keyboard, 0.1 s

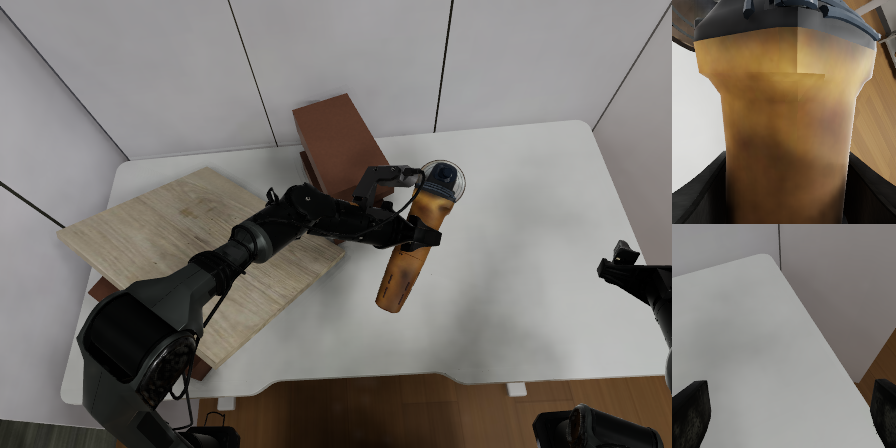R 391 591 239, 30 56 77, 93 0 -37, 85. L 76 631 312, 81 58 8, 53 -67 -51, 55. Camera 859, -9 88 47, 99 10 0

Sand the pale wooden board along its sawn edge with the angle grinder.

R> x1 L> a11 r7 w7 i1 q2 j1 x41
